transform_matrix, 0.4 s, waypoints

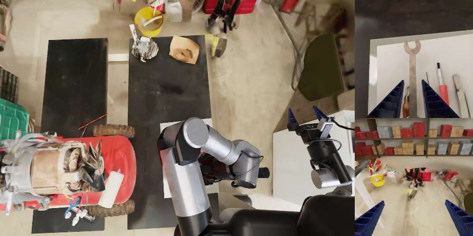R 442 -217 139, 96 15 -25, 15 -99 -2, 103. L 180 228 73, -7 62 -78, 100 6 -4, 33. Camera 195 291 1008, 21 1 -98, 4 -100 0
right matrix: 0.246 0.152 0.957 0.442 0.020 -0.988 0.152 -0.217 0.969 -0.018 -0.246 0.139; gripper: 0.103
left matrix: -0.017 0.997 -0.069 0.180 0.779 0.057 0.624 0.228 0.626 -0.043 -0.778 0.073; gripper: 0.033

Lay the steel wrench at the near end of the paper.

left matrix: -0.075 0.990 -0.121 0.134 0.764 0.135 0.630 0.217 0.640 -0.045 -0.767 0.066; gripper: 0.000
